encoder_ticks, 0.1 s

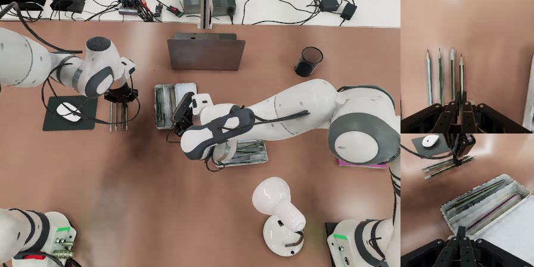R joints 34 53 31 -104 39 199 -62, 422 115 36, 30 61 -74, 91 -42 1, 1. L joints -18 24 -4 -127 7 150 -37, 503 328 29, -1 2 -100, 16 -99 -2, 5. Camera -23 14 965, 39 0 -92, 3 -100 1
2434,2649,2406,862,2496,4315,1337,1,1848,2327,1998,597,2129,3759,1632,5

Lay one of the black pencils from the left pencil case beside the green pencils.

2432,2642,2406,849,2501,4310,1338,0,1858,2353,1991,616,2121,3774,1654,0
